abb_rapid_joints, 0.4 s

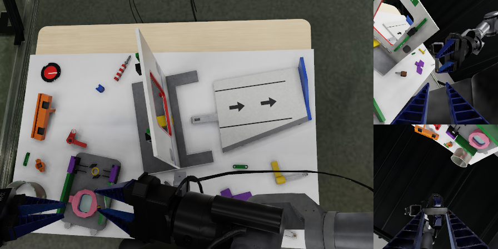R joints -39 -67 98 -128 -62 -21 19, 142 28 261, 20 94 -28, -82 0 -57, 39. L joints 4 91 -57 -130 6 -31 20, 124 101 276, 19 -94 -29, -54 -35 77, 31. Camera 155 -203 856, 21 13 -97, 3 -99 -13
T_ROB_R: MoveAbsJ [-38.9,-67.2,97.8,-127.9,-61.6,-21.5,19.4], vmax, fine, tool0;
T_ROB_R: g_MoveTo 38.7;
T_ROB_L: MoveAbsJ [4.1,90.8,-57.0,-129.9,6.0,-30.9,19.9], vmax, fine, tool0;
T_ROB_L: g_MoveTo 31.2;

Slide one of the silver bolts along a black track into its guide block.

T_ROB_R: MoveAbsJ [-38.3,-67.2,97.1,-127.9,-61.1,-21.2,19.9], vmax, fine, tool0;
T_ROB_R: g_MoveTo 0.0;
T_ROB_L: MoveAbsJ [2.9,89.0,-57.7,-130.3,4.9,-28.7,18.7], vmax, fine, tool0;
T_ROB_L: g_MoveTo 30.4;
